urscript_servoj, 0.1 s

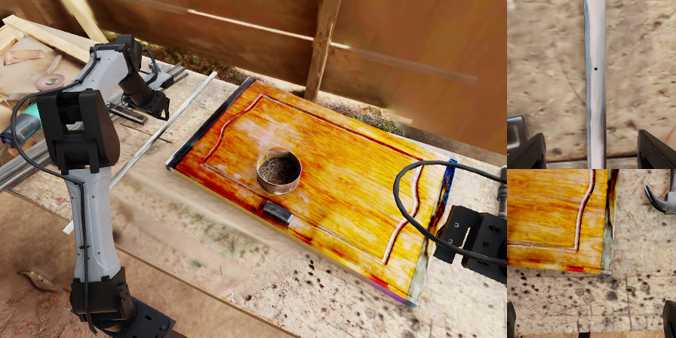R joints -13 78 98 -84 -7 -11, 277 -276 304, 45 2 -89, -1 -100 -3, 98. L joints 29 140 127 -63 8 30, 479 469 61, 28 -1 -96, -3 -100 0, 58. Camera 27 -60 691, 51 24 -82, 43 -90 0
servoj([-0.2277, 1.3610, 1.7079, -1.4624, -0.1168, -0.1842]) # right
rq_move(0) # right
servoj([0.5081, 2.4513, 2.2237, -1.0950, 0.1443, 0.5166]) # left
rq_move(104) # left

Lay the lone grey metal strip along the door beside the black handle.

servoj([0.4995, 2.5125, 2.2860, -1.1401, 0.1326, 0.5195]) # left
rq_move(108) # left
